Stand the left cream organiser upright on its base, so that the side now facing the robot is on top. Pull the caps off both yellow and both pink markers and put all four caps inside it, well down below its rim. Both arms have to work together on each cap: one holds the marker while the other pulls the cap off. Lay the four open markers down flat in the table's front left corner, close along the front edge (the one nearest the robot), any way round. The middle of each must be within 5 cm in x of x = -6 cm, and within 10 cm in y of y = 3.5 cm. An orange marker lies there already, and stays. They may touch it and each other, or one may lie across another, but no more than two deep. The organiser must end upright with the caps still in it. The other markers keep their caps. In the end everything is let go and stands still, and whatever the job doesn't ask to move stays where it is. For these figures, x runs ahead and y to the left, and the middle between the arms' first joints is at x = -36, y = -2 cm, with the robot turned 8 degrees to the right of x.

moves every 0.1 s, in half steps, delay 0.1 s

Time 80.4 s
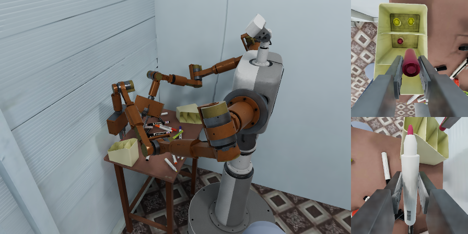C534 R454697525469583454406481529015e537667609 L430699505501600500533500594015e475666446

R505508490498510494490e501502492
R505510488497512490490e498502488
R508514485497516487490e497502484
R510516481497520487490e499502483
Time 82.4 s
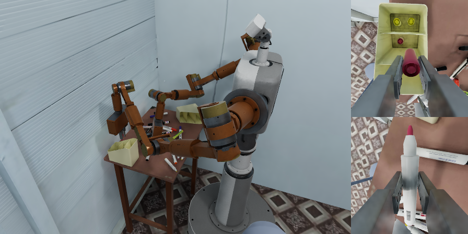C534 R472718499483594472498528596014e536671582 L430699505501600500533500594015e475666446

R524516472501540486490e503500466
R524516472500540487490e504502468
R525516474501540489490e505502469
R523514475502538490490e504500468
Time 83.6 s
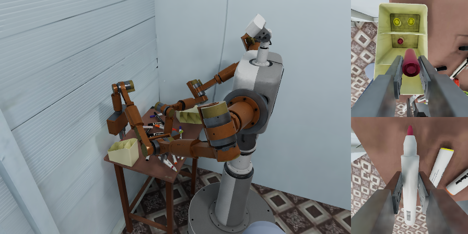C534 R485726485487598487573519566014e539671565 L430699505501600500533500594015e475666446

R511504491502516499490e504500489
R508504494502512499490e502500490
R506502495500510500490e502500493
R503500497e502500496
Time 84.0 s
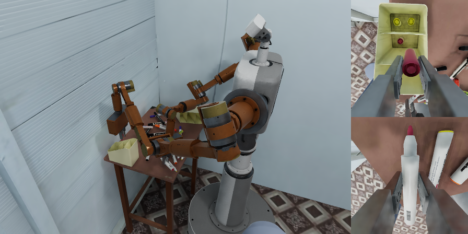C534 R487727484486598489580517558014e540671563 L430699505501600500533500594015e475666446

Re500500497
hold
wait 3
R500504500 L502512499501504502490
R500510500 L500524494501508502490
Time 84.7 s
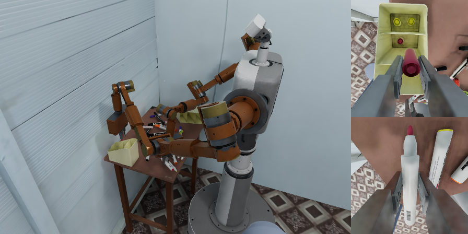C534 R487727484486598489580518558014e540671562 L430700505500600500534500594015e475667445

R500510500 L500526494500508500490
R502510499 L500526497e485504473
R502510499 L502528499e480504470
R500510500 L499528496498502501490
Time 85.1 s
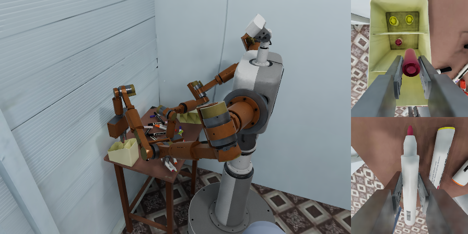C534 R487729484486598489580517558014e541672562 L431706504500600500538499593015e475669442

R500510500 L499526498
R500510500 L500528500
R500510500 L502528499e489502478
R500506500 L502516499e481498477
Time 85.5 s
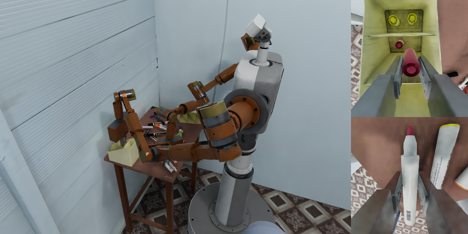C534 R487731484486598489580517558014e541672562 L431712504500600500539500592015e474670439

R500504500500500497490 L497518497
R500508500 L499526498
R500508500 L500528500
R500504500 L500516500e488498486
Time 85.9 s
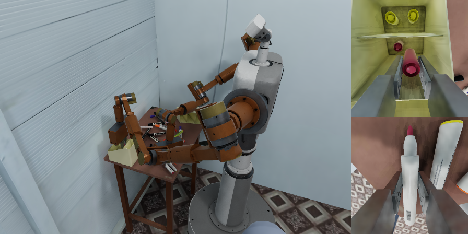C534 R488733484488599489580516558014e541672563 L430716504500600500538500593015e472670436

R500504500 L500516500e486496483
R500504500 L497524497
R500504500 L500526500
R500504500 L500524500
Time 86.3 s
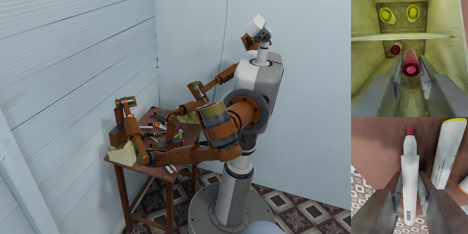C534 R487734484487599489580516558014e541672563 L430721504500600500538500592015e471670434

R500504500 L500520500e493498488
R499502498500500500514 L500510500500500500514e488496489
R500500500500500500508 L499502498500500500508
hold
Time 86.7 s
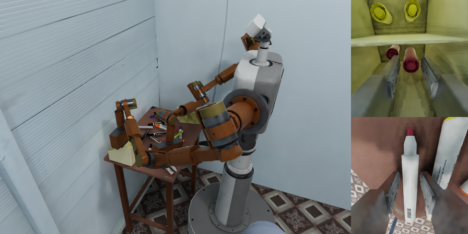C534 R488734484488599490580516558024e541672563 L430723505500600501539499592025e471670433

hold
hold
hold
hold
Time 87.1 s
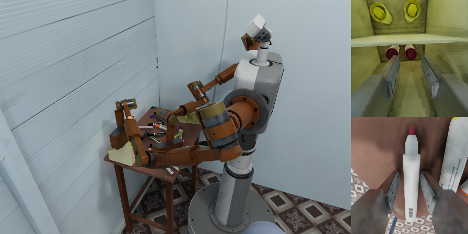C534 R488734484488599489580516558023e540672563 L430723505500600501539499592023e471670433

R498484504 L500480500
R498468507 L502460499
R498452510 L502442499
R494442515 L498424501
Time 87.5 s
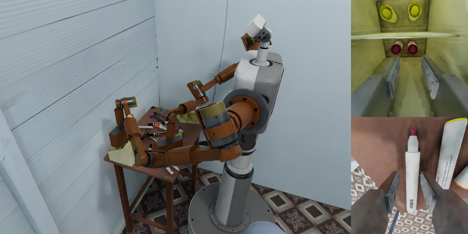C534 R488728484488599489580516558023e539671564 L431716503500600499539500592023e469668433

R494440515500500500510 L498418501e469466503
R496440517500500500510 L498420501e467464504
R496450514e494494502 L497434500
R496460511e499498498 L498446501
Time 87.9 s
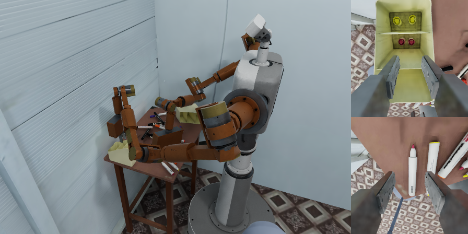C534 R486715488487599489580517558032e536668566 L431700504500600500539500592023e464663434

R498478504 L498472501
R500496500 L500494500
hold
hold
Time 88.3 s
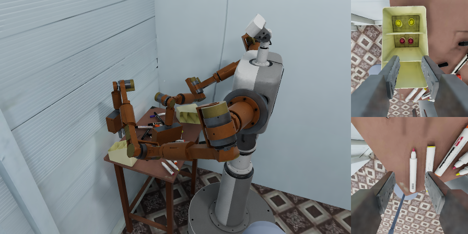C534 R486713489488599489580516558032e536668566 L431696504500600500539500592023e463660436

hold
hold
hold
hold
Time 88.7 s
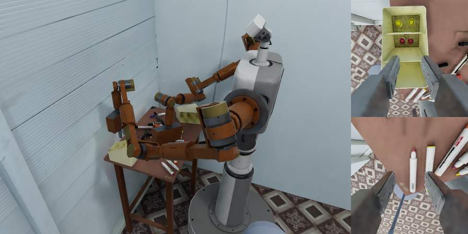C534 R486713489488599489580516558032e536668566 L431696504500600500539500592023e463660436

hold
hold
hold
hold
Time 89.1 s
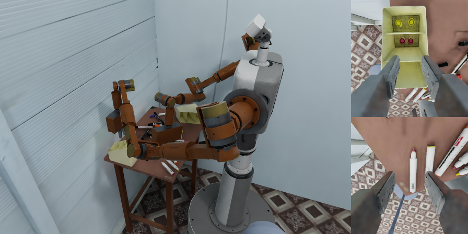C534 R486713489488599489580516558032e536668566 L431696504500600500539500592023e463660436

hold
hold
hold
hold
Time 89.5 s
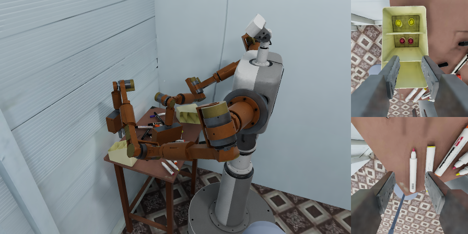C534 R486713489488599489580516558032e536668566 L431696504500600500539500592023e463660436

done
